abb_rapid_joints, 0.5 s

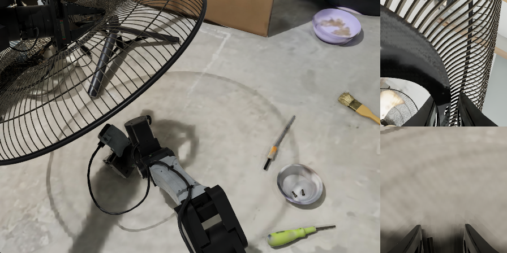R joints 47 151 119 -9 -27 -22, 394 224 13, 12 80 -59, 99 -15 1, 37. L joints 2 100 115 -35 47 -101, 465 200 437, 66 -71 -23, 46 14 88, 20. Camera -26 -137 879, 55 17 -82, 29 -96 0
T_ROB_R: MoveAbsJ [47.1,151.3,118.9,-8.7,-27.0,-22.5], vmax, fine, tool0;
T_ROB_R: g_MoveTo 37.1;
T_ROB_L: MoveAbsJ [1.9,99.8,115.4,-35.5,47.0,-101.1], vmax, fine, tool0;
T_ROB_L: g_MoveTo 19.6;

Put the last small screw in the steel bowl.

T_ROB_R: MoveAbsJ [47.4,152.3,119.2,-11.9,-26.8,-23.1], vmax, fine, tool0;
T_ROB_R: g_MoveTo 1.3;
T_ROB_L: g_MoveTo 0.0;
